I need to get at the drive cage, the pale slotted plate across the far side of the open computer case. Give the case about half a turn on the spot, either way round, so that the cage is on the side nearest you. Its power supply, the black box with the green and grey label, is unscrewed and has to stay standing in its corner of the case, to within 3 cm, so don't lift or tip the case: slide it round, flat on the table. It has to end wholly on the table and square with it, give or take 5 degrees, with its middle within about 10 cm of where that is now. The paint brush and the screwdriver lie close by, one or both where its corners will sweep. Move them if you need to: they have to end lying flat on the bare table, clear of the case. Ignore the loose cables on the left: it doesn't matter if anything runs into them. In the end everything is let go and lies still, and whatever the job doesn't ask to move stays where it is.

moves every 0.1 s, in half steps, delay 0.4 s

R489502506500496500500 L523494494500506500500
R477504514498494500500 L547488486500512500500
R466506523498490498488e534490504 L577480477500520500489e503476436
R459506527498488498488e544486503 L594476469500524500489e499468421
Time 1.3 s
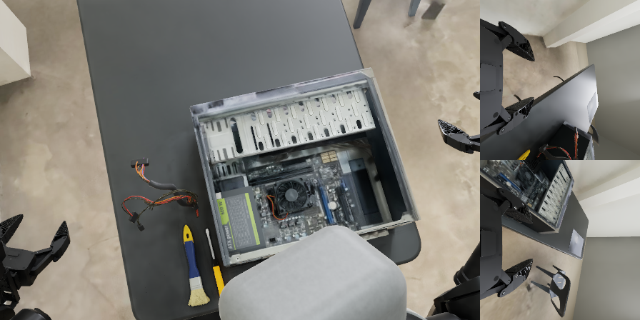C576 R608728334454560565580498559093e598720227 L394763283512559580599499485092e455719179

R453514526496484497482 L602480461496528501485
R446512533496484497487 L606476463498528502490
R441510539496484497484e531486534 L607472468500526502488e502458431
R441508539498482498488e534484536 L607474466500526500491e490450427
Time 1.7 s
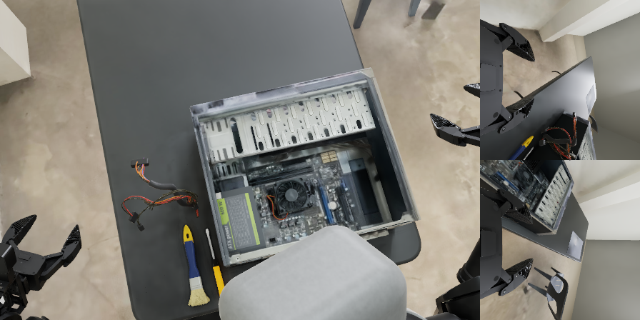C576 R603728338451560563578497563088e601719229 L405759280520558579597499475088e456716172

R443512535496482497484 L608476462498530502488
R441512539496482497488 L608476464498528500491
R440508541498482498483 L607472466498528500488
R443508539498482498488 L607472466498528500491e478446450
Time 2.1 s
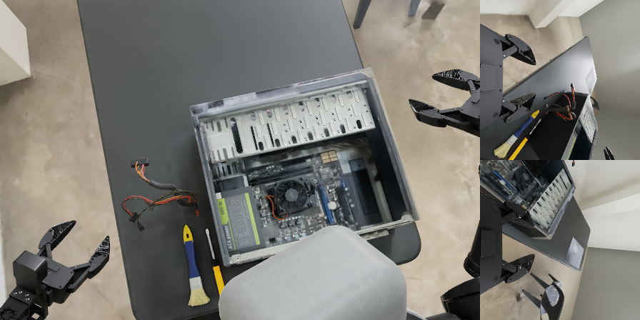C576 R593730345445563556570497571069e607717234 L426753273534559573591500457073e458709159

R443508539496484497484 L607472466500528500488e468442450
R441508539497484495488 L608476460498530502491
R441508539499482496483 L608474464498528500488
R443508539498482498488 L609470466500528500491
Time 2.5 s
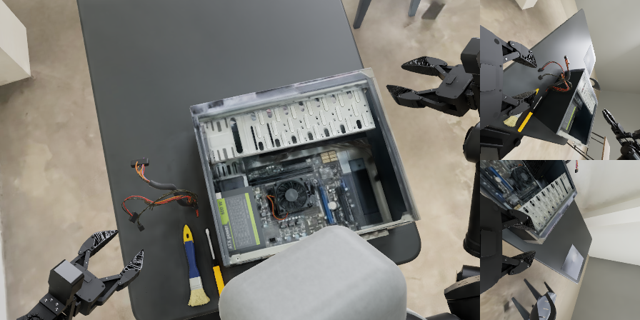C576 R581733352440565547560498580051e609714244 L448747267548559565580500440059e458702149

R445508539496484497484 L608474464500526500487e475464480
R443508539496484497488 L610476464500528498491e470470487
R443508539498482498484 L610486460498530498480
R443508539498482498488 L612490460498528498483
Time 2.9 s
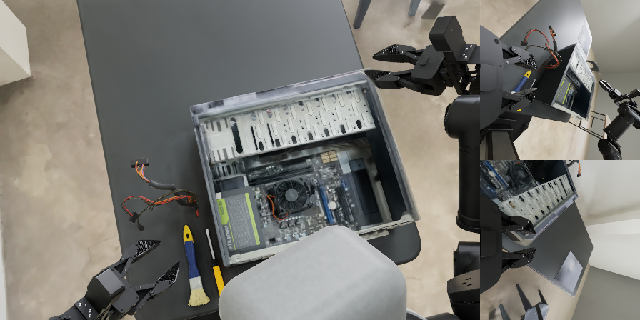C576 R569735360437567538550498586033e608711255 L469742260559560554567500426046e453693142

R450506534496486497488 L612494460498526498475
R453504528498488498492 L612494460498528498483
R461504524498488500491 L593494469500524498481
R468504521498490500495e488478533 L573492476500518498489e495522519
